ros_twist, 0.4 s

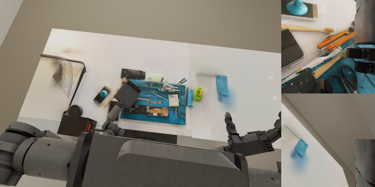R 250 -449 307, 93 1 -37, -2 100 -2, 162, tips -100 4 163, -213 -171 120, -193 -197 119, -51 -80 42, -35 -102 40. L 355 170 29, 5 33 -94, 97 22 12, 59, tips -107 47 148, -135 117 141, -103 126 147, -47 84 40, -29 104 40. Camera 87 50 1035, 29 4 -96, 14 -99 0

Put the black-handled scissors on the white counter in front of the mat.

right_twist: {linear: {x: 0.000, y: 0.000, z: 0.000}, angular: {x: 0.00, y: 0.00, z: 0.00}}
right_gripper: {position: 0.162}
right_thumb: {thumb_x: 0.000, thumb_y: 0.000, thumb_z: 0.000}
right_index: {index_x: 0.000, index_y: 0.000, index_z: 0.000}
right_middle: {middle_x: 0.000, middle_y: 0.000, middle_z: 0.000}
right_ring: {ring_x: 0.000, ring_y: 0.000, ring_z: 0.000}
right_little: {little_x: 0.000, little_y: 0.000, little_z: 0.000}
left_twist: {linear: {x: -0.004, y: 0.006, z: 0.034}, angular: {x: 0.00, y: 0.00, z: 0.00}}
left_gripper: {position: 0.055}
left_thumb: {thumb_x: -0.001, thumb_y: 0.007, thumb_z: -0.004}
left_index: {index_x: 0.016, index_y: -0.016, index_z: 0.007}
left_middle: {middle_x: 0.000, middle_y: 0.000, middle_z: 0.000}
left_ring: {ring_x: 0.000, ring_y: 0.000, ring_z: 0.000}
left_little: {little_x: 0.000, little_y: 0.000, little_z: 0.000}
